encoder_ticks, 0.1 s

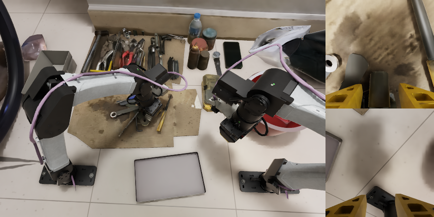R joints 50 75 69 -84 0 10, 128 -204 164, 0 0 -100, 65 -76 0, 30. L joints -47 114 80 -48 -2 -10, 272 72 33, 13 -8 -99, -60 -80 -1, 38. Camera -83 -6 722, 46 4 -89, 4 -100 -2
2620,2905,2832,1095,2046,2162,30,1508,3341,2954,1504,2024,1931,38

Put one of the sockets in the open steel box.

2620,2905,2832,1095,2046,2162,31,1513,3344,2955,1502,2030,1930,37
